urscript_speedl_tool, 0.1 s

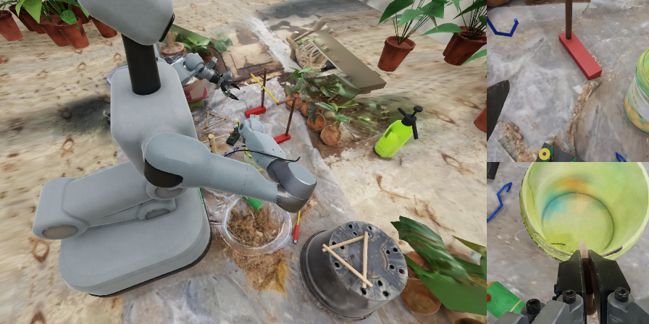R 61 884 766, 10 88 46, 98 -2 -18, 7. L -24 773 1067, 79 61 -5, -6 -1 -100, 101. Camera 1149, 0 80 60, 100 0 0

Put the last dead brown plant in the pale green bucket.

speedl(in_tool([0.192, -0.026, 0.132, -0.14, 0.69, 0.40]), a=5) # right
rq_move(255) # right
speedl(in_tool([0.000, 0.000, 0.000, 0.00, 0.00, 0.00]), a=5) # left
rq_move(0) # left
